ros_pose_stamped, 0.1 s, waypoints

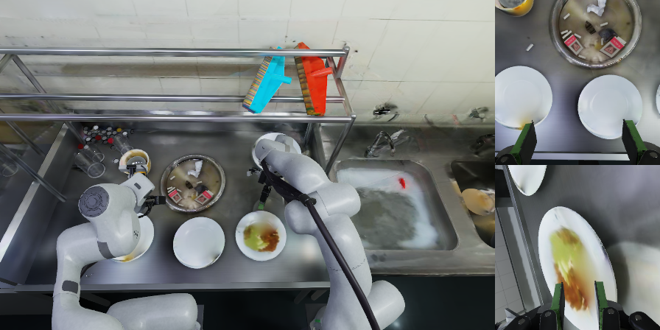R 492 -42 69, -65 32 -69, 66 -21 -72, 34. L 346 370 395, 46 0 -89, 4 -100 3, 88. Camera -97 35 1250, 57 -1 -82, -1 -100 0
right_pose: {position: {x: 0.4923, y: -0.0415, z: 0.0688}, orientation: {x: -0.754, y: -0.526, z: 0.189, w: 0.343}}
right_gripper: {position: 0.0337}
left_pose: {position: {x: 0.3463, y: 0.3698, z: 0.3954}, orientation: {x: 0.971, y: 0.024, z: 0.239, w: 0.007}}
left_gripper: {position: 0.0876}

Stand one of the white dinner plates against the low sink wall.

right_pose: {position: {x: 0.5133, y: -0.0554, z: 0.0526}, orientation: {x: -0.726, y: -0.552, z: 0.221, w: 0.346}}
right_gripper: {position: 0.0335}
